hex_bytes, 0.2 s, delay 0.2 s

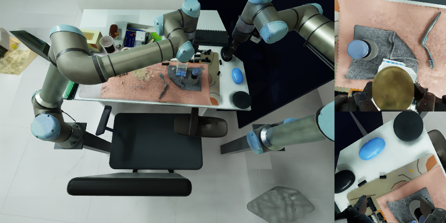R 341 713 582, -1 100 0, -52 0 -86, 87. L 99 786 611, 0 100 0, -100 0 -5, 69. Camera 957, 0 94 33, 100 0 0

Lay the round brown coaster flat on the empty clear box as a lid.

8008008008008008000008018007FE800800800000
